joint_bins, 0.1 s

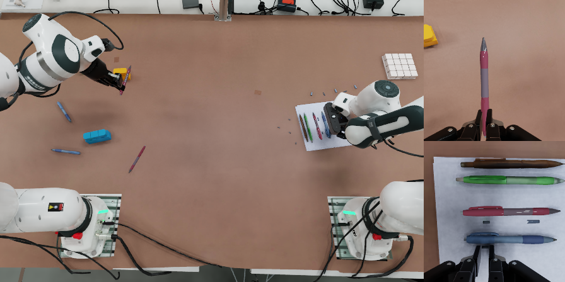R joints -17 7 23 -163 -14 169 -79, 352 -472 21, -1 0 -100, 99 14 -1, 15. L joints 3 -1 -9 -139 -31 135 31, 472 407 171, -1 -37 -93, -24 -90 36, 9. Camera -38 56 1038, 32 0 -95, 0 -100 0

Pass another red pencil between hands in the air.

123 121 136 126 144 125 117 67 127 129 127 128 123 128 129 0
